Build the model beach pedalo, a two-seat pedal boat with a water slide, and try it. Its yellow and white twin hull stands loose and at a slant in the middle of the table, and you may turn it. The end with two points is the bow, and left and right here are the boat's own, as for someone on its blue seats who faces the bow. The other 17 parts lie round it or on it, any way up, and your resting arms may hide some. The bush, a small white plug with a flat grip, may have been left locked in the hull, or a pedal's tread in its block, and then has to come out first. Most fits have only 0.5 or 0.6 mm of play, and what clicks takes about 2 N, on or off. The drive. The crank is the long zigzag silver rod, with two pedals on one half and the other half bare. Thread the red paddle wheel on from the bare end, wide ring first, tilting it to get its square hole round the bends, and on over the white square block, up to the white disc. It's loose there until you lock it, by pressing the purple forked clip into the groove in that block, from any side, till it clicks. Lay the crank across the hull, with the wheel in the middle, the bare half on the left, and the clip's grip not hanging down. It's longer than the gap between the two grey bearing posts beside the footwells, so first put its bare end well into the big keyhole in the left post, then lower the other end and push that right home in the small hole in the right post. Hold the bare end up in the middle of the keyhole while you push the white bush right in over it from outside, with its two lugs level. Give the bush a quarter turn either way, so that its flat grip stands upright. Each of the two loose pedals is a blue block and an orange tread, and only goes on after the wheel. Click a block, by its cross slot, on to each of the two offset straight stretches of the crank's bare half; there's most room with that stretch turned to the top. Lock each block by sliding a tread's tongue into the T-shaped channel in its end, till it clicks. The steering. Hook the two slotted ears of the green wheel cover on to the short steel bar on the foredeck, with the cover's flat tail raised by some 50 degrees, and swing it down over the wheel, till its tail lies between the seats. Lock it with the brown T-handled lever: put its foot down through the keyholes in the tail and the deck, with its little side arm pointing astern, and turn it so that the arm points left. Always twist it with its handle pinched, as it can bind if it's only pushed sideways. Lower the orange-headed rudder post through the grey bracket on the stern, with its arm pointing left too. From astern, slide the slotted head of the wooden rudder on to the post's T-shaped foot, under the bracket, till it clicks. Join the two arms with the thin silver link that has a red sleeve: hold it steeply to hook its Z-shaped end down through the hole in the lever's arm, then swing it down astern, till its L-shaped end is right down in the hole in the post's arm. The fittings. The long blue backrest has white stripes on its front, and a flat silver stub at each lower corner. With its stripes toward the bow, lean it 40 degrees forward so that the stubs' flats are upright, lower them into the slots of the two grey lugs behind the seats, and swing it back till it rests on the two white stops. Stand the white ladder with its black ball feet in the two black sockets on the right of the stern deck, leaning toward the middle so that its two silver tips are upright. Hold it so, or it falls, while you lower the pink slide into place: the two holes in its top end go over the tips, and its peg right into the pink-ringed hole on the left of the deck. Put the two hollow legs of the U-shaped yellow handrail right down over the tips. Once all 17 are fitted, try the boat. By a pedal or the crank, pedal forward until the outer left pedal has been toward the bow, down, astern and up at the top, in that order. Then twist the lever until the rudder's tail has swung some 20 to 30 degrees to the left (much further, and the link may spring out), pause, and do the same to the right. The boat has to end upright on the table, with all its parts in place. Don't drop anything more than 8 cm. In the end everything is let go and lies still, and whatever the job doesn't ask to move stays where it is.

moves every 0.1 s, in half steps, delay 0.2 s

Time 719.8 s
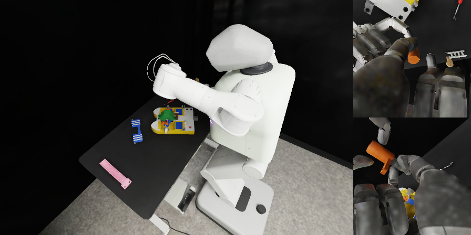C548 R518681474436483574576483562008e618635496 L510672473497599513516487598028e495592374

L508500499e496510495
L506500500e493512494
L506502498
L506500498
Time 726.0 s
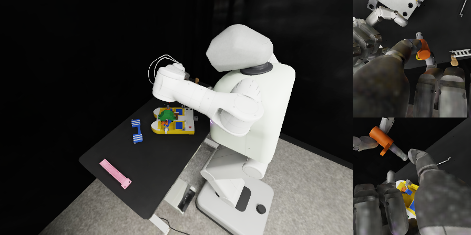C548 R524684467427482566569477569058e624635495 L515672472497599513518488598016e494595373

R513520499517470487523
R515520499517468487508
R515518499517468487500
R513520499515470488500
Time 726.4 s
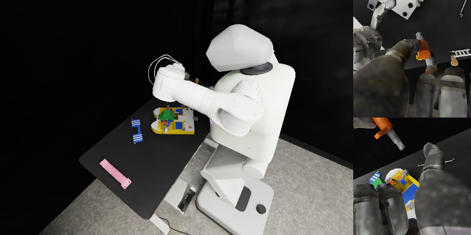C548 R527689467412482545548462579091e629629497 L515672472497599513518488598016e494595373

R513520499515470488500
R513520499517468487500 Le496510495
R513520499517468487500 Le496512495
R512520498517470487500
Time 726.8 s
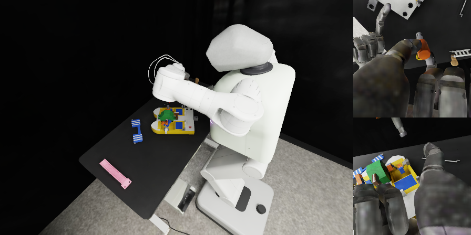C548 R529693466403487521524449583091e633624497 L515672473497599513518488598016e494595373

R512520498517470487500
R512520498517468487500
R512520498517468487500
R512518498515470488500
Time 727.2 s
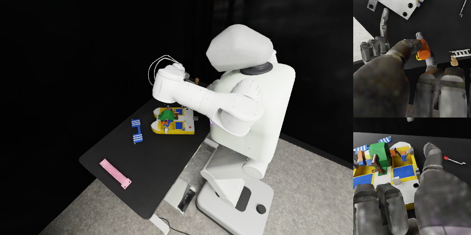C548 R532697465400495499503439579091e634621498 L515672472497599513517488598016e494596372

R508512499510480492500 L505508492501504502490
R504508500507488495500 L513514484501508504490
R506508498505490496500e489492504 L515518484500510504490
R504506499505490496500e489492504 L513516484500510504490
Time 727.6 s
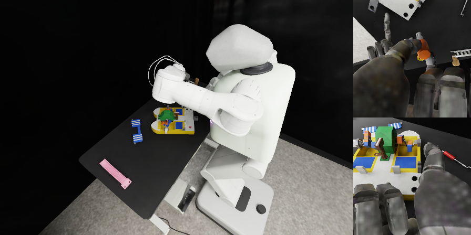C548 R534700465402503481484432572091e633620498 L516673471497599513520488597016e494596372

R500502500506490498500 L515516484501510504490
R504506499505490496500 L515516484501510504490
R504506499503492497500 L514516486500508504490
R502504499503492497500 L514516486500508504490
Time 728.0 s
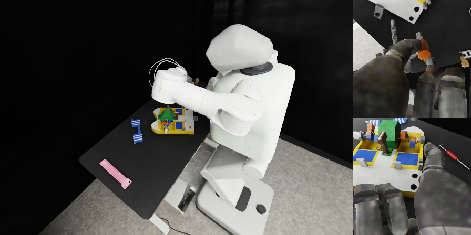C548 R535702464404506474477430568091e631619499 L519677468495599513527489595016e493596371

R504506499505490496500 L513516484501510504490
R504506499505490496500 L513516484501510504490
R504506499505490496500 L515516484500510504490
R504506499505490496500 L515516484500510504490
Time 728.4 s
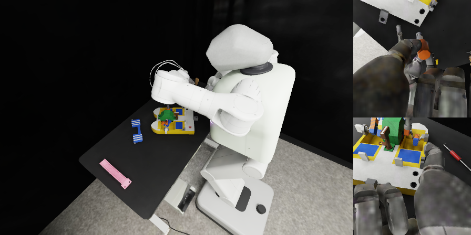C548 R536703464406510468471429564092e631618499 L522680464492599514534490593016e493596371

R504506499505490496500 L515516484501510504490e496510495
R504506499505492496500 L514514486501510504490e496512495
R504506499505492496500 L514516486501508504490
R504506499505490496500 L516516485500510504490
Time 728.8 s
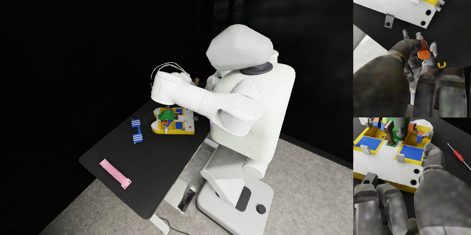C548 R536704464409514461464427558092e629618500 L525684460490598515542491590016e493597370

R504506499505490496500 L515516484500510504490
R504506499503492497500e482490505 L515516484501510504490
R504506499503492497500e481488505 L515516484501510504490
R498502501506490498500 L515516484500510504490
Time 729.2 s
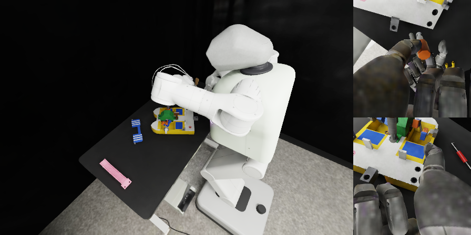C548 R538706463412518456458427553092e628618500 L528688457488598516549492587016e493598371

R502506499505490496500 L514516486500508504490
R504506499505492496500 L514516486501508504490
R504506499505490496500 L515516484501510502490
R504506499505490496500 L517516483501510502490
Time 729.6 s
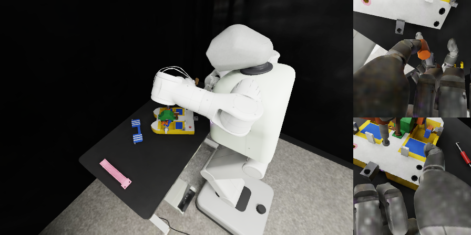C548 R538707463415521451453426548092e625616501 L531691454486598516554494584016e493598371

R504506499505490496500 L517516483500510504490
R504506499505490496500e478486504 L516516485500510504490
R502506499503492497500e476484505 L514516486501510504490
R498500501504494499500 L514514486501508504490
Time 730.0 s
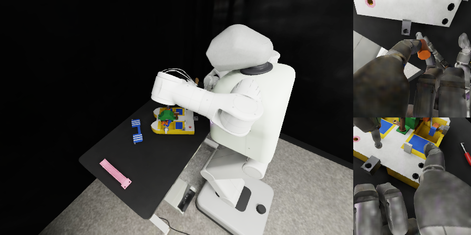C548 R539709463420526446448426542092e623616501 L534694450485597517560495580016e493599371

L510508492
R502504499503494497500 L507510495501504502490
R504506499503492497500 L504514494501506502490
R502504499504494499500e477486502 L506514493
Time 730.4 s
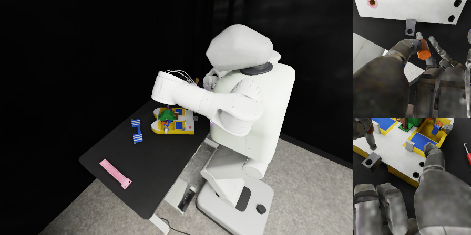C548 R539709463423528443445426538092e620614501 L536697448483597519564496577016e493599372

R502502499502496499500e477482502 L507512495500502500490
R496498500502496499500 L507512495501504502490
R500502500501496497500 L505510496
R502502499501496497500 L506510498
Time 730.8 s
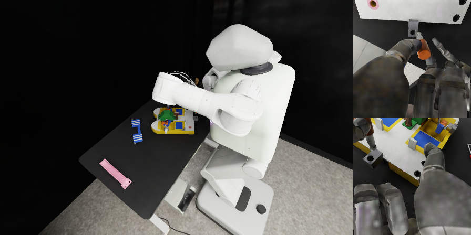C548 R540710463426531440442426534092e616612502 L537700446482597519567497574016e494601373

R502502499502496499500 L506508498500502500490
R502502499e479484501 L503508497
R502502499502498499500e475482501 L503506497500502500490
R496498501504496499500 L504506499
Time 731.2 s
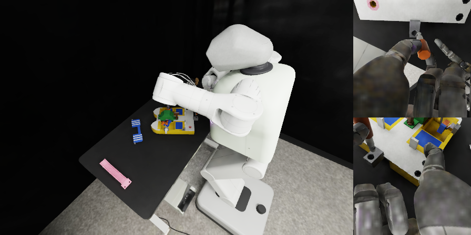C548 R540711463427532439440426532092e615611502 L538702446482596520568497574016e494601373

R500500500 L504506499501502502490
R502502499 L504506499
R502502499502498499500e480488499 L504506499
R500502500e474484499 L501506497500502500490
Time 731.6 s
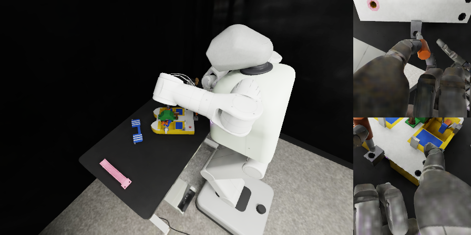C548 R540711463429533438439426530092e611608502 L539703445482596520569498573016e494602374

R497500499502496499500 L501506497
L504504499e505494509
R503502501501496497500 L504504499500502500490e506494511
R503502501e471482498 L502504499
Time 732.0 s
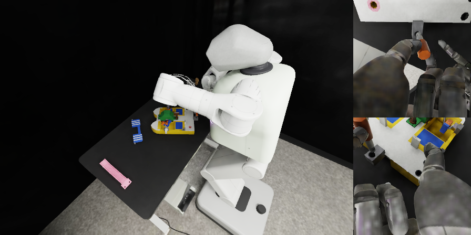C548 R540711462430534437439426529092e609607502 L539704445482596520569498572016e495602374

R500502500e469482497 L502506499501502502490
L504504499
hold
hold
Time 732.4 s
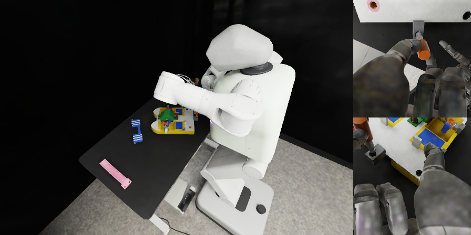C548 R540711462431535437438427528092e606605502 L539705444481596520570499571016e495602376

hold
hold
hold
hold
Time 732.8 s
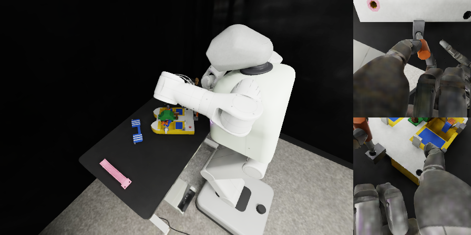C548 R541711462431535436438427527092e605605501 L539705444481596520570499571016e495602376

hold
L501502502
L503504501499502498490
hold
hold
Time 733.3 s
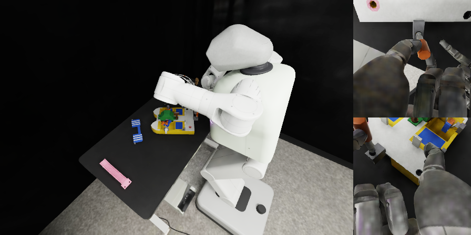C548 R541711462431535436438427527092e605605501 L540706444482596520570499571016e495602376

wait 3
L500502500
L500506500
L502508499
L503506501
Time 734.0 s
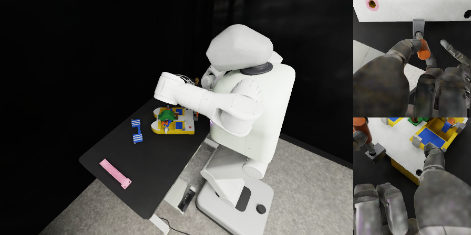C548 R541711462431535436438427527092e605605501 L540706444482596520571498571016e495603376

L501506502
L500508500
L500508500
L500506500
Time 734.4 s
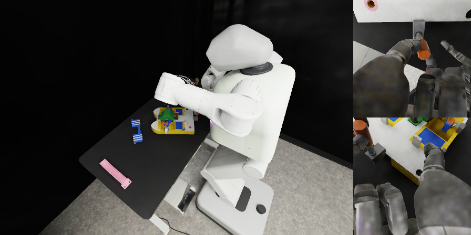C548 R541711462431535436438427527092e605605501 L540708444482596520571498571016e496604376

hold
hold
hold
hold
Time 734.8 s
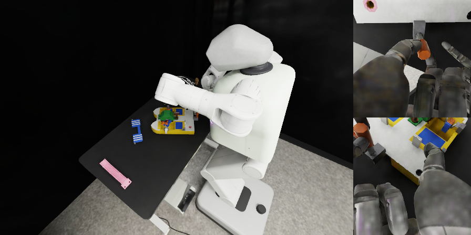C548 R541711462431535436438427527092e605605501 L540708444482596520571498571016e496605377

L500506500
L500512500
L500512500
L500510500
L500510500
L500510500
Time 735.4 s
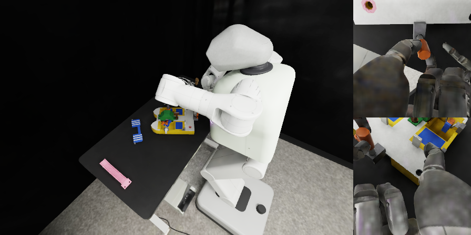C548 R541711462431535436438427527092e605605501 L540710444482596520571498571016e496606377

L500508500
L500506500
L500506500
L500508500502500499490
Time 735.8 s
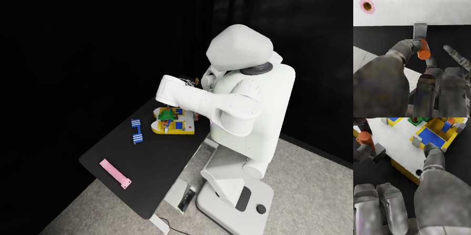C548 R541711462431535436438427527092e605605501 L540712444482596520571498571016e496607378

L500508500
L500506500
hold
L500504500
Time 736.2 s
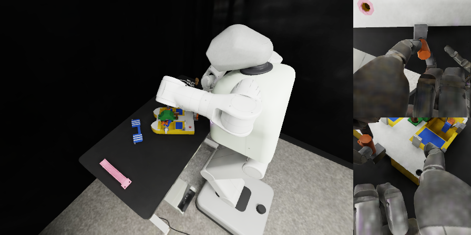C548 R541711462431535436438427527092e605605501 L540714444483596521571498571016e497608378

L500506500
L500506500
L500506500e505498509
L500508500e505498509
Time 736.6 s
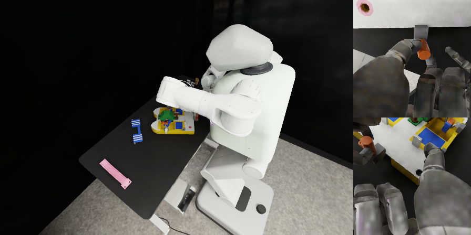C548 R541711462431535436438427527092e605605501 L540715444483596521571498571016e497609378

L500504500
hold
hold
hold
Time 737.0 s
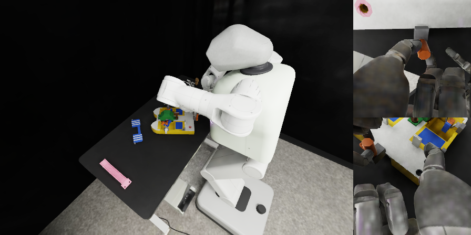C548 R541711462431535436438427527092e605605501 L540716444483596521571497571016e497609379

hold
L500502500500500500522
L500502500500500500522
L500500500501500502516
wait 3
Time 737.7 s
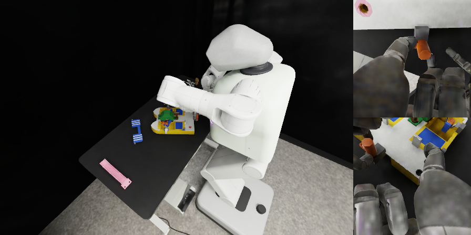C548 R541711462431535436438427527092e605605501 L540716444482596521571498571032e497609379

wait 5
L504490494
L511482489
L509480490
L509480490
L508478488
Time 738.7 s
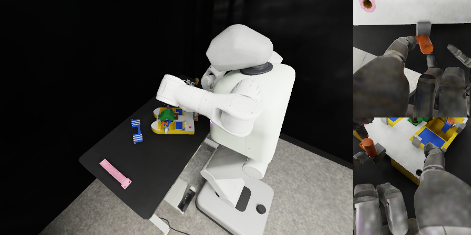C548 R541711462431535436438427527092e605605501 L542713443482596521571498570032e497607378

L509480490
L505490496
hold
hold
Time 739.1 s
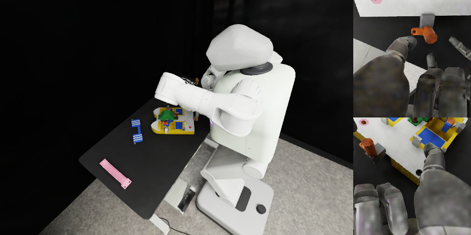C548 R541711462431535436438427527092e605605501 L543710441482596521571498570032e496604377

hold
R502500512506498498460
R505500524512496498460
R504500528512496498460
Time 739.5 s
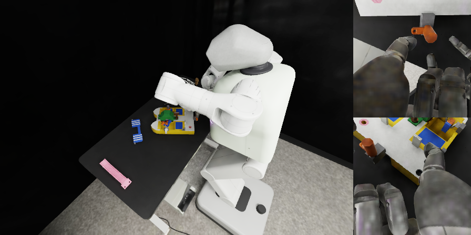C548 R541711463432536437437427526072e605604501 L543710441482596521571498571032e496604377

R504500528512498498475e481474496
R504500528512498498487e476472494
R500498528512498498500
R500500517507498497500
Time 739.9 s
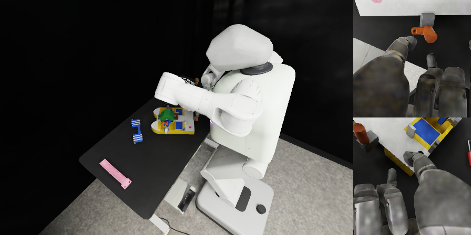C548 R542712469433543439435426519025e604601501 L543710441482596521571498571032e496604377

R503500518510498498500
R505500524512498498500e481478494
R504498528512498498500e476474492
R500498528512496498500
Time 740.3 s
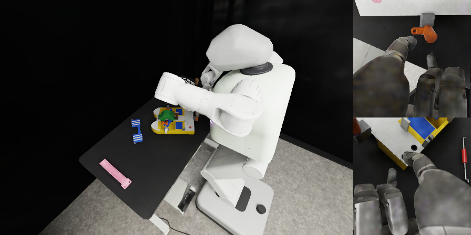C548 R543712474435549442434426512025e601597500 L543710441482596521571498571032e496604377

R502500527512498498500
R504500528512498498500
R503500518507498497500e480484493
R503500518507498497500e475482490
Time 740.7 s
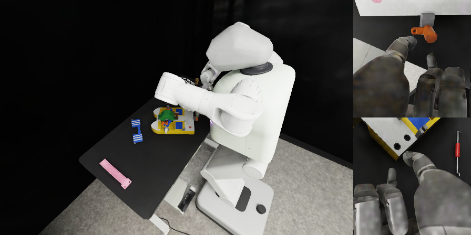C548 R543711479437554445432426505025e598594499 L543710441482596521571498571032e496604377

R503498525512496498500
R502498527512496498500
R504500526512498498500
R504500528512498498500
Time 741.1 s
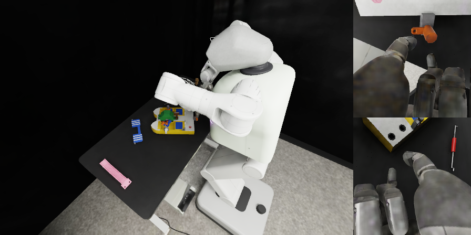C548 R544711484439559448431428499025e595591498 L543710441482596521571498571032e496604377

R504500528512498498500e476484488
R503500518508498499500e474484487
R500498517507496497500
R503500525511498496500
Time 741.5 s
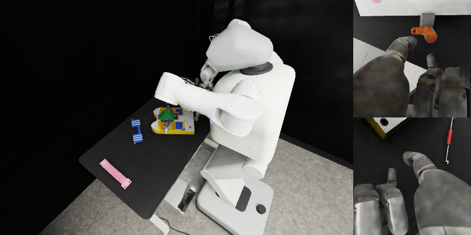C548 R544711490440565452430429492025e593588496 L543710441482596521571498571032e496604377

R504500528514498497500
R504500528512498498500
R504500528512498498500
R504500528512496498500e479490489
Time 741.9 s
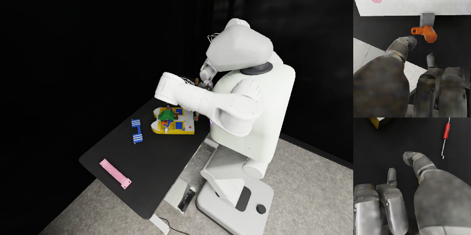C548 R545711495442569456429431486025e590587495 L543710441482596521571498571032e496604377

R503500518507498497500e479492489
R500500517507498497500
R505500524512498498500
R504500528514496497500
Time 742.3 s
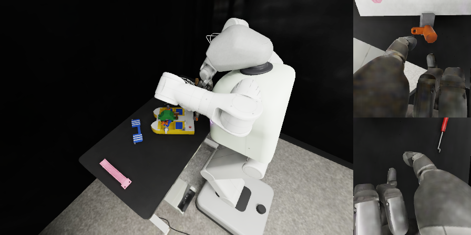C548 R546711500444574461428434479025e587585493 L543710441482596521571498571032e496604377

R504500528512496498500
R504500528512498498500
R504500526511498496500
R503500518507498497500e486498492
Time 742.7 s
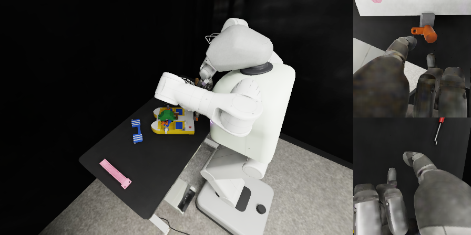C548 R547711506446578467427438472025e586585493 L543710441482596521571498571032e496604377

R505500518508498499500
R505500524512498498500
R504500528511498496500
R504500526511498496500
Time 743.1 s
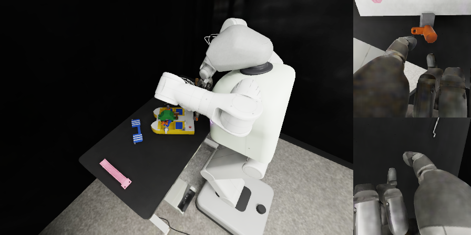C548 R547711511448581472426441467025e584585492 L543710441482596521571498571032e496604377

R505502526512498498500
R504502528512496498500
R503500520507498497500
R503500518507498497500
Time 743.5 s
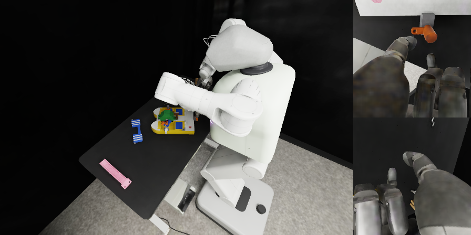C548 R548711516450584478426445461025e583585491 L543710441482596521571498571032e496604377

R505500524512498498500
R504500528514498497500
R504500528512498498500
R505500526512496498500
